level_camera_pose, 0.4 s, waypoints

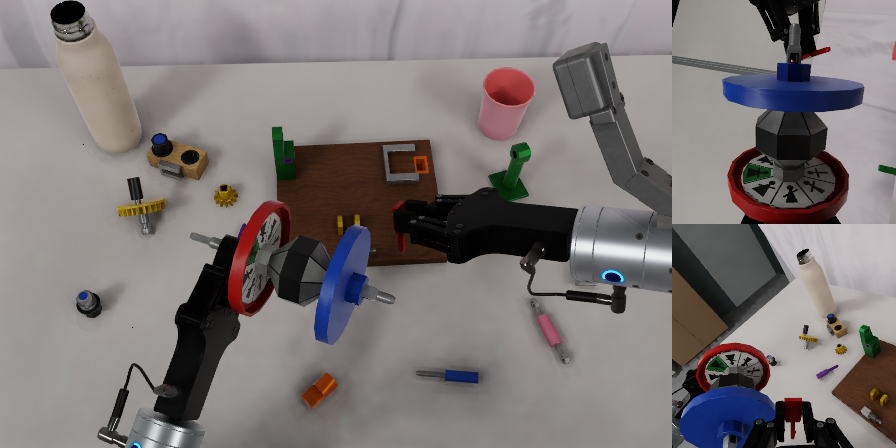R 61 523 319, -87 36 34, 49 46 75, 15. L -88 543 289, 32 -33 89, 18 94 29, 20. Camera 774, 0 86 51, 100 0 0
R515631330413536534549546575015 L478636322532467589518594529020

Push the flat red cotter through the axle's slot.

R515628330410524536543568559000 L478636322532467589518594529000
